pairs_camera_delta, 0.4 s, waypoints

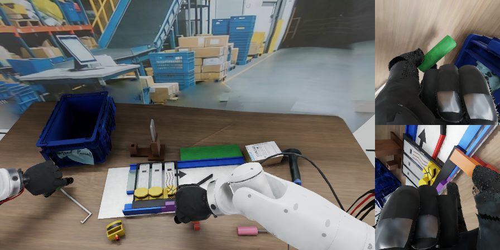R 15 243 606, 11 55 83, 99 5 -17, 30, tips -16 -120 191, -12 -167 191, -19 -128 102, 4 -122 105, 16 -120 95. L -443 211 704, -7 67 74, 53 -60 59, 18, tips -15 119 192, -17 153 195, -21 118 118, -1 113 120, 10 115 110. Camera 684, -1 -70 -71

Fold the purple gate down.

R: position x=-36 y=-11 z=+11 rotation rx=-14.9 ry=+8.6 rz=+24.4 grip=+3 thumb thumb_x=+1 thumb_y=-1 thumb_z=+0 index index_x=+1 index_y=+1 index_z=+0 | L: position x=-1 y=+0 z=+0 rotation rx=+0.2 ry=+0.1 rz=+0.1 grip=-18
